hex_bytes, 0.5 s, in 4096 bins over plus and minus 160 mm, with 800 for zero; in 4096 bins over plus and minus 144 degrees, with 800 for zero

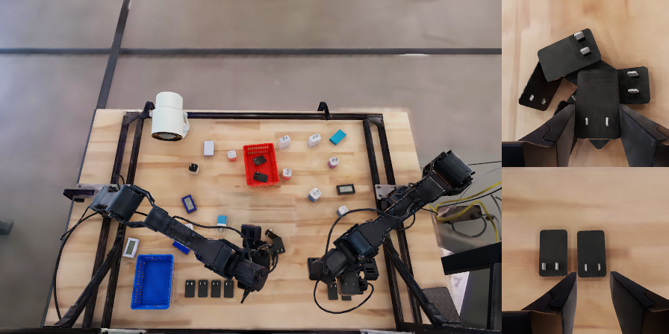R 258 975 72, 1 92 -38, -100 2 0, 23. L 38 1007 156, 54 79 28, -6 37 -93, 29. Camera 1041, 1 91 41, 100 -1 0

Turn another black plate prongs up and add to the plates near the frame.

80B7F87D17FD800801B7D87D7AD6BA800800800B59
